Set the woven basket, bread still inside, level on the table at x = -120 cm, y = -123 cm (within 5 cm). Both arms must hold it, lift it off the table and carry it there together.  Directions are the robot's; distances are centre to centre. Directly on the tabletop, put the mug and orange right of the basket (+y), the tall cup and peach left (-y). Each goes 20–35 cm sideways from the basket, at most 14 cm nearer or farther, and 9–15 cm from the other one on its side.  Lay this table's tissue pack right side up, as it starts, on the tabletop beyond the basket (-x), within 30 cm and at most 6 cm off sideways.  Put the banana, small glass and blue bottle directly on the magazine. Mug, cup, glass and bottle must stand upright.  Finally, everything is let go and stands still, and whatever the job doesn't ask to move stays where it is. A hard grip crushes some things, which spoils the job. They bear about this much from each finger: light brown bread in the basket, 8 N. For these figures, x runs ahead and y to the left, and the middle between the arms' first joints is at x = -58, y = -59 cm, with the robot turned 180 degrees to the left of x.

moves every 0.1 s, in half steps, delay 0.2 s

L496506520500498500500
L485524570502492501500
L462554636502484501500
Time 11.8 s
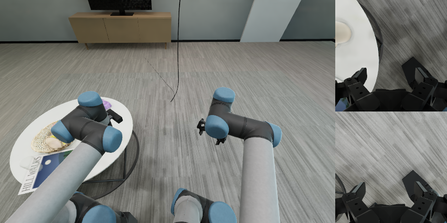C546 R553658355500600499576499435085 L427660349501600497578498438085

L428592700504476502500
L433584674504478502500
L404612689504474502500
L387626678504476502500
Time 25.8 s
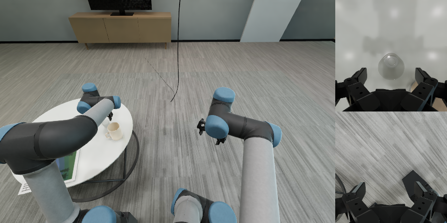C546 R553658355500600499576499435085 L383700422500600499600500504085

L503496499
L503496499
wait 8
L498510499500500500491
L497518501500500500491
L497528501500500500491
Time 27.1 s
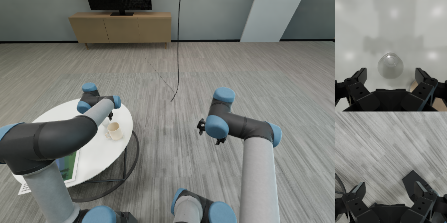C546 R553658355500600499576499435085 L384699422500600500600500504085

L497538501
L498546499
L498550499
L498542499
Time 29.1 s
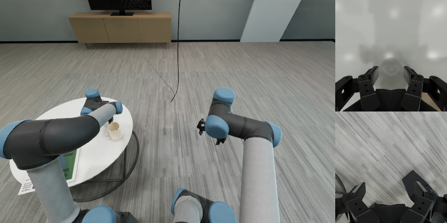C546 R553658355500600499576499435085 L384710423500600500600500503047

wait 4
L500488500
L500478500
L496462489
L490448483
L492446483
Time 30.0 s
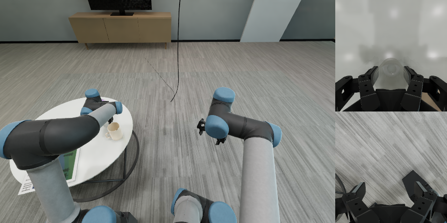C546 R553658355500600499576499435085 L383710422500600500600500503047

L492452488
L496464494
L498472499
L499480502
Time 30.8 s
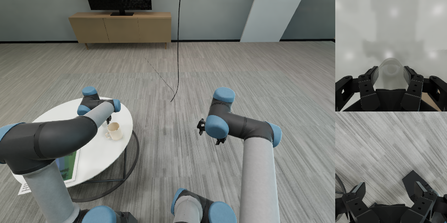C546 R553658355500600499576499435085 L383704420500600499600500503047

L499490502
L499494502
hold
hold
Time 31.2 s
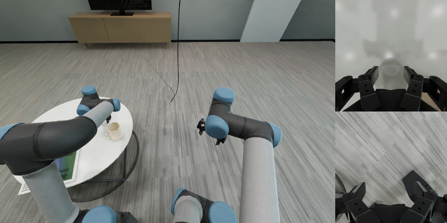C546 R553658355500600499576499435085 L382703420500600500600500503047

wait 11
L481500479500496500490
L431494424500484500490
L365486339500468500490
L311478243500452500490
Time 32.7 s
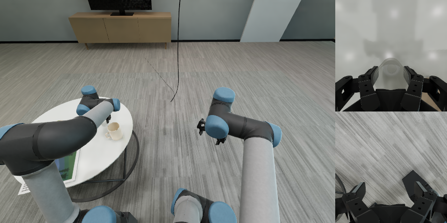C546 R553658355500600499576499435085 L381703419500600500600500504047

L337480269500456500490
L383484322500468500490
L382488276502460501490
L382496215502450501490
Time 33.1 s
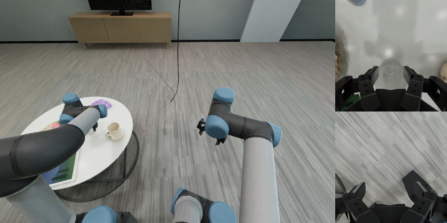C546 R553658355500600499576499435085 L361701393500600499598500521047

L403496252502458501490
L433498309502468501490
L445504291502464501490
L458508281502462501490
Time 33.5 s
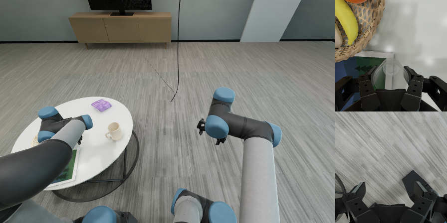C546 R553658355500600499576499435085 L348701365500600499593500537047

L468510294502464501490
L481508343500474500490
L491504400500484500490
L497502446500490500490
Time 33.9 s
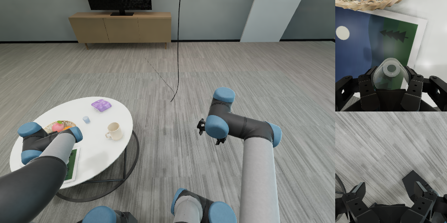C546 R553658355500600499576499435085 L344702341500600500587500550047

L498498475
L499498488
L500496496
L501496498
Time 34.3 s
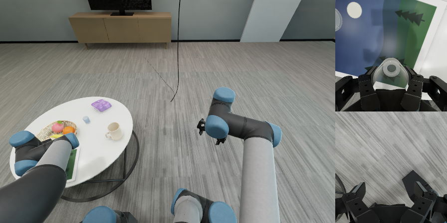C546 R553658355500600499576499435085 L343703335500600499585500553047

hold
hold
hold
hold
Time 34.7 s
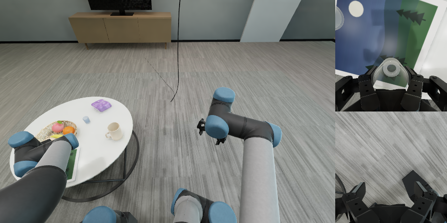C546 R553658355500600499576499435085 L343702335500600500584500554047

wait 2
L500510500
L500520500
L499528502
L499534502
L499532502
L499526502
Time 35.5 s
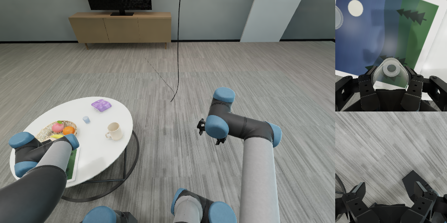C546 R553658355500600499576499435085 L343704335500600500584500554047

L500520500
L500514500
L500510500
L500508500
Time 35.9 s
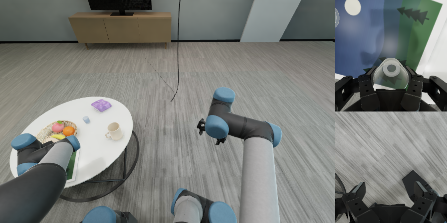C546 R553658355500600499576499435085 L343707335500600500584500554047

L500506500500502500529
L500506500500502500529
L500504500500502500529
L500502500500500500529
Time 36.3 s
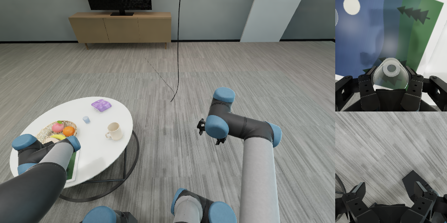C546 R553658355500600499576499435085 L343708335500600500585500553047

L500480500500500500522
L500460500500500500508
L493426501500500500509
L483396504502500501509
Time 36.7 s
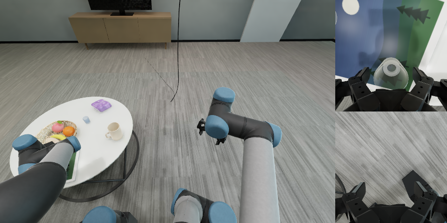C546 R553658355500600499576499435085 L343708334500600499585500553076

L461382505502500501509
L440376507502500501509
L446398505
L459422504
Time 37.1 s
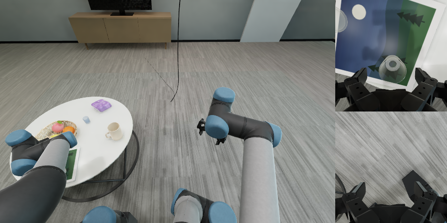C546 R553658355500600499576499435085 L341697335500600500585500553085

L474450500
L487470499
L492482499
L496488498
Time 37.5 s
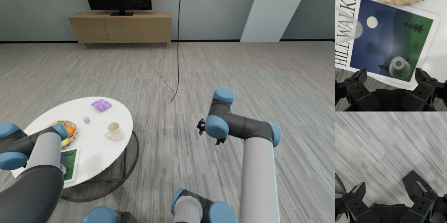C546 R553658355500600499576499435085 L336688336500600500585500553085

L498490499
L498492499
L498494499
L498494499
